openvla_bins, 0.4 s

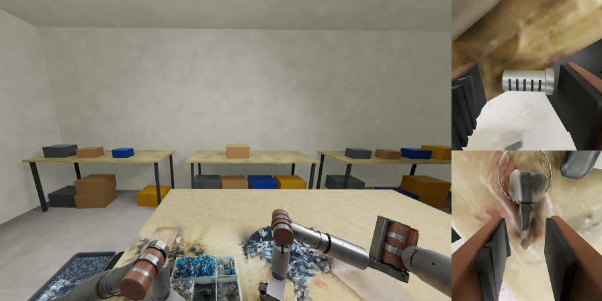R 158 518 501, -2 98 21, 46 -18 87, 23. L -175 530 449, -1 97 23, 87 12 -47, 45. Base. Camera 634, 1 -98 -21

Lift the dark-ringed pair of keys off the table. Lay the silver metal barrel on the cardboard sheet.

128 130 129 128 128 128 78 128 128 128 128 128 128 161 128 128 128
